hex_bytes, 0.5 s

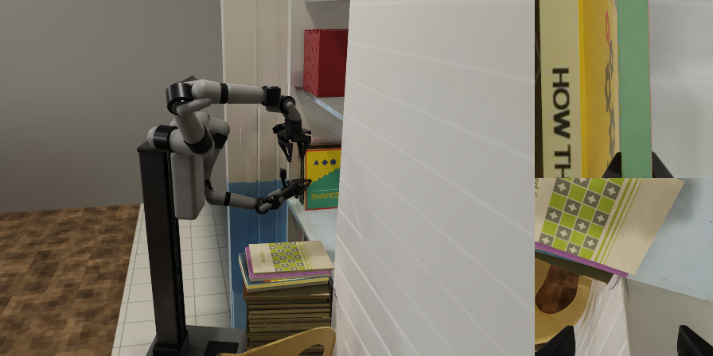R 97 487 1540, 8 100 -4, 86 -5 51, 49. L 187 744 2000, 89 -43 18, 15 -9 -98, 11. Camera 883, 0 34 94, 100 0 0

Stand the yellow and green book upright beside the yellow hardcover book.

8008008008008008007088617F3842804804808B63
